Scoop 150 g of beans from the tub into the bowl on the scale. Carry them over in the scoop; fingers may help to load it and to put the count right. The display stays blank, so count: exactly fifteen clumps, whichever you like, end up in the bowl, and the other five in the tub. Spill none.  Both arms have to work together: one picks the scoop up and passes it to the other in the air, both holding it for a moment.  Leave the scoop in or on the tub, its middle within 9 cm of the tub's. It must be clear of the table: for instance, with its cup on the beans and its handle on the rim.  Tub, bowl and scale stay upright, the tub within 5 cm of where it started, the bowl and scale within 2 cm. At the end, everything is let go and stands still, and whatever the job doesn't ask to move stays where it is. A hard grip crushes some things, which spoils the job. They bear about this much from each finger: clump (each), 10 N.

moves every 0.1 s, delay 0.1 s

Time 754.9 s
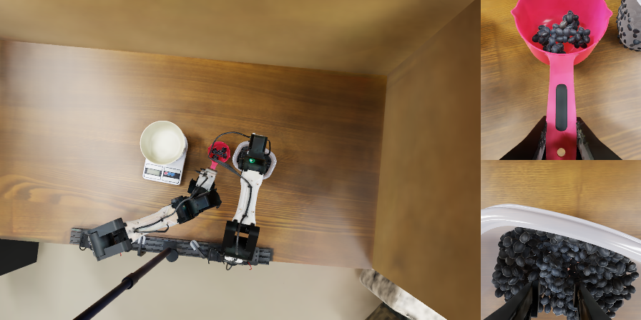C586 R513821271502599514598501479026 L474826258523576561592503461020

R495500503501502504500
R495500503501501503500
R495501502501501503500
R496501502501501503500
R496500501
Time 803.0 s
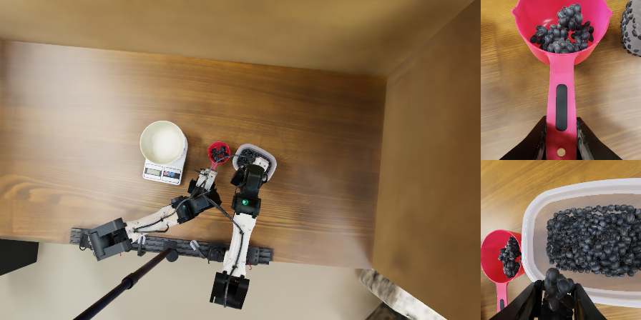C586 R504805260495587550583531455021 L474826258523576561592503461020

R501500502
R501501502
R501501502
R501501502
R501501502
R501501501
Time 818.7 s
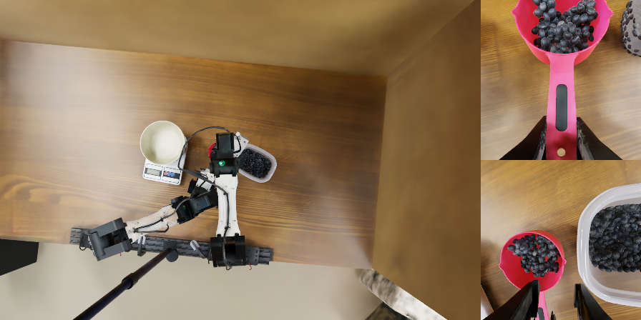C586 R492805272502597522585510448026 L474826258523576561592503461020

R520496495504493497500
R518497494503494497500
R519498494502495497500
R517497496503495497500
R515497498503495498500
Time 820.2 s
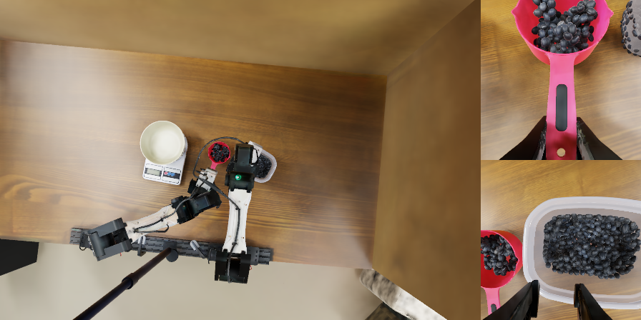C586 R504804266506596528589507456026 L474826258523576561592503461020

R501499502
hold
hold
hold
hold
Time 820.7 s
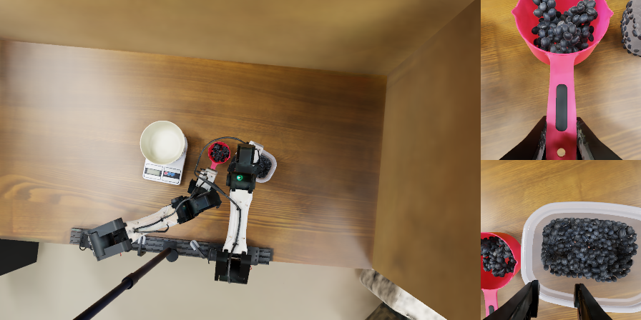C586 R505804267506596529590508457026 L474826258523576561592503461020

hold
hold
R505514500495502500500
R510529501490504501500
R512536502488504502500
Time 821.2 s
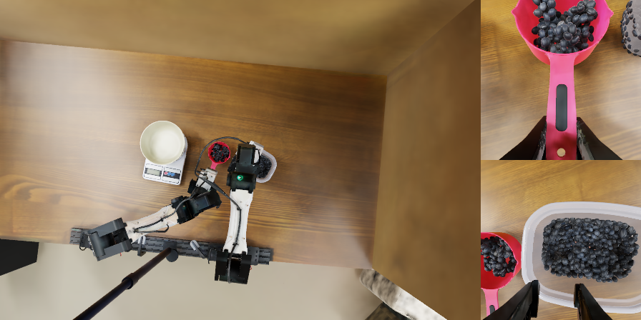C586 R505806266505596526589507456026 L474826258523576561592503461020

R511540503487504502500
R510533506489503501500
R508527509491503501500
R506516509495502501500
R504507508
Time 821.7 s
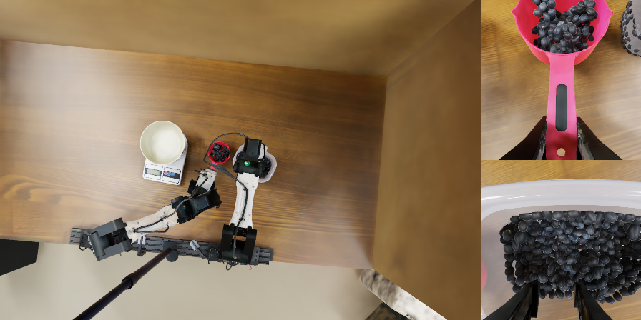C586 R509821266503600509587502451026 L474826258523576561592503461020

R503501508
R502500508
R501500507
R501500507
R501501507
R501507505498500500500
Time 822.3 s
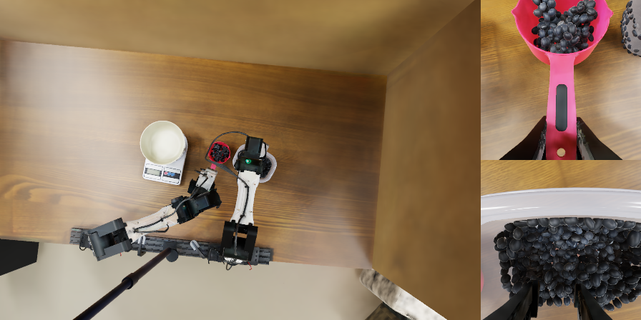C586 R509820267503599510587502451026 L474826258523576561592503461020

R500513502496500500500
R500511501496500500500
R500510501497500500500
R500508502497500500500
R500509501497500500500
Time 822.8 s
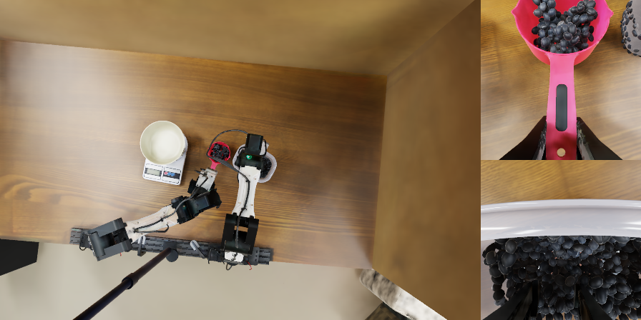C586 R510824268502600506587501451026 L474826258523576561592503461020

R500509500497500500500
R502508497497501500500
R505509495497502500500
R507509493496503500500
R505508493497502500500
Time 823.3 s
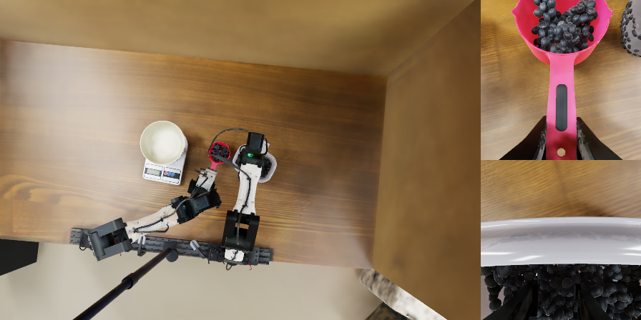C586 R511826268502600504587501450026 L474826258523576561592503461020

R504505495
R504505495
R504505495
R504505495
R504505495498501499493
R503504495498501499493
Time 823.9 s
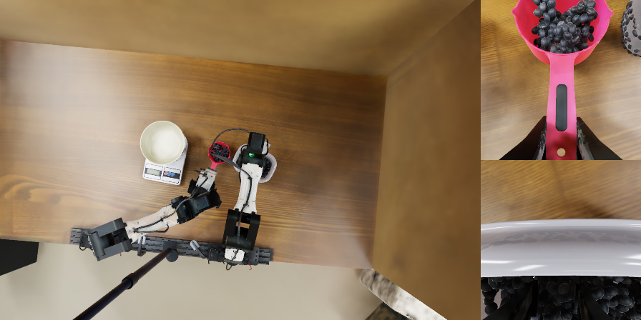C586 R511826268501600504586501449023 L474826258523576561592503461020

R502504495
R501503496
R501503496
R501503496
R501503496
R501502496
R501502496
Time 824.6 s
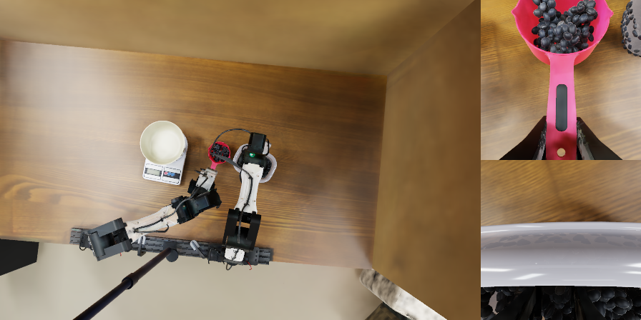C586 R511827268501600504586501449021 L474826258523576561592503461020

R501502497
R500501497
hold
hold
hold
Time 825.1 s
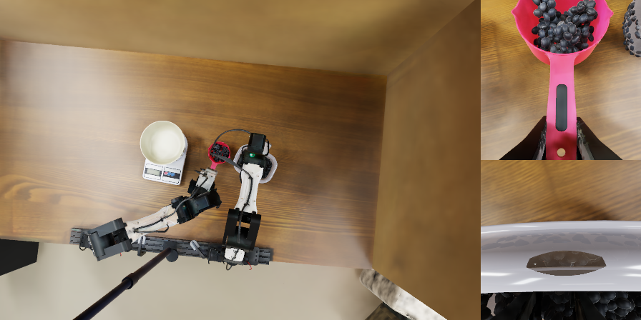C586 R512827267502600503586500449021 L474826258523576561592503461020

hold
R500500500500500500505
R500500500500500500505
R500499501500500500496
R499498503501500500493
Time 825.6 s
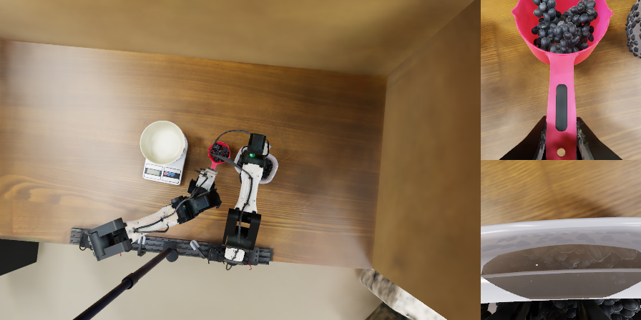C586 R512828266503600502586498449022 L474826258523576561592503461020

R498497504
R498497504
R498497504
R498497504
R498493505503500501500
R498489506504500501500
R498478507507500500500
R498468508511500500500
R497448505517499498500
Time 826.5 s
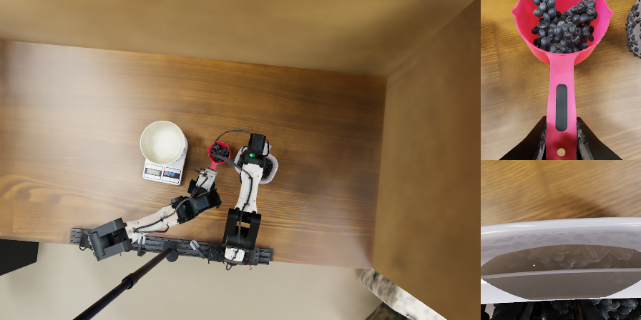C586 R512826267504600503586498449021 L474826258523576561592503461020

R494435499521499497500
R487447494516497498500
R483467494511495500500
R481487493505494501500
R482494493502495501500
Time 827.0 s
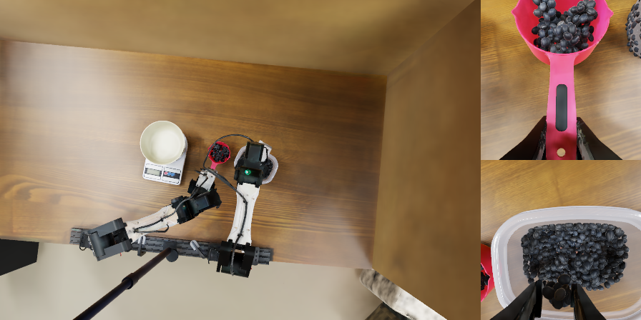C586 R510809265507598521587505451021 L474826258523576561592503461020

R484490496504495501500
R486487498505495501500
R487488497504496501500
R487489497504496501500
R486490496504496501500
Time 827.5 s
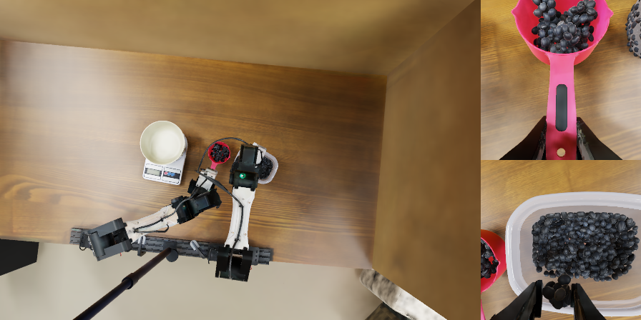C586 R506808264506597523589505454021 L474826258523576561592503461020

R488491496503496501500
R491492498503497501500
R494493499503498501500
R494494499503498501500
R494494499503498501500
R494493499503498501500
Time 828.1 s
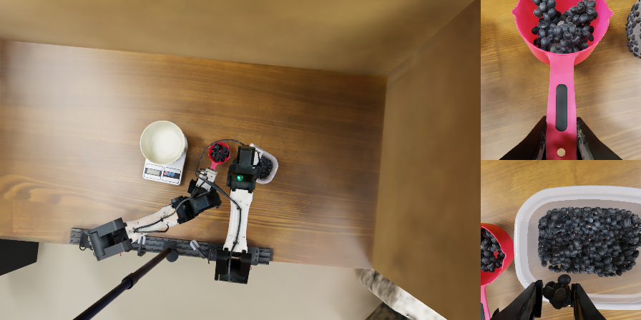C586 R505807263506597524590505456021 L474826258523576561592503461020

R495494501503498501500
R497497501
hold
hold
hold
